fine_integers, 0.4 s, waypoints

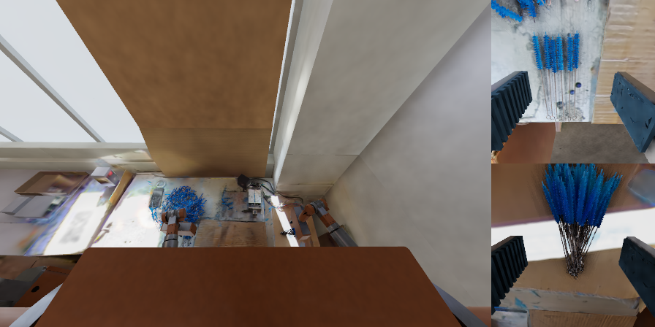R 321 -295 77, 0 0 -100, -100 -10 0, 70. L 290 364 75, 0 0 -100, -3 -100 0, 60. Base. Camera 60 0 985, 66 0 -75, 0 -100 -1
32118,-29452,7714,23246,-21103,21,7027,29002,36394,7523,-31381,418,-11,5998,0,0,0

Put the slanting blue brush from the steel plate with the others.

done
